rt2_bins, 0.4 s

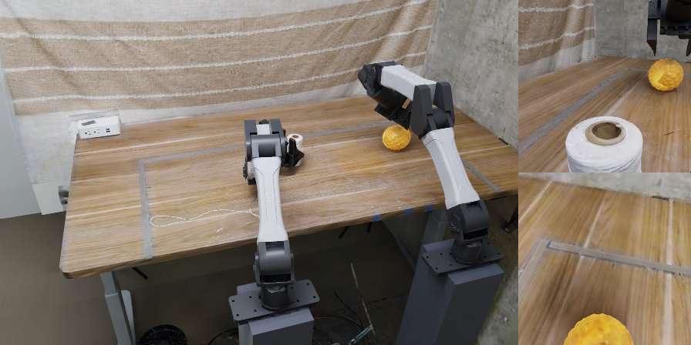R 520 -349 103, 17 -78 -60, -97 -23 2, 74. L 536 6 36, 44 -90 0, -90 -44 -1, 47. Camera -654 472 832, 79 -23 -57, -28 -96 0

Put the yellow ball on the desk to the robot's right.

0 128 126 112 128 129 128 0 128 128 128 128 128 128 116
